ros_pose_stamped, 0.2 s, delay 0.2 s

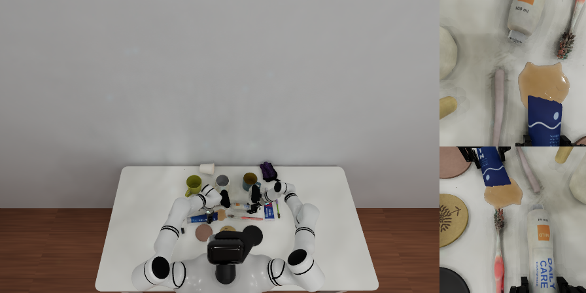R 412 -156 29, 9 39 -91, 99 -16 3, 39. L 367 80 20, 6 15 -99, -98 -16 -9, 43. Camera -162 41 1469, 57 -2 -82, -3 -100 1
right_pose: {position: {x: 0.4124, y: -0.1557, z: 0.0292}, orientation: {x: -0.742, y: -0.638, z: -0.165, w: 0.123}}
right_gripper: {position: 0.0389}
left_pose: {position: {x: 0.3665, y: 0.0799, z: 0.0197}, orientation: {x: -0.760, y: 0.645, z: 0.026, w: 0.078}}
left_gripper: {position: 0.0426}

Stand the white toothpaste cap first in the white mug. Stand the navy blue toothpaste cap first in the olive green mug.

right_pose: {position: {x: 0.4234, y: -0.1483, z: 0.0846}, orientation: {x: -0.702, y: -0.689, z: -0.163, w: 0.069}}
right_gripper: {position: 0.0000}
left_pose: {position: {x: 0.3697, y: 0.0809, z: 0.0512}, orientation: {x: -0.764, y: 0.640, z: 0.010, w: 0.074}}
left_gripper: {position: 0.0000}
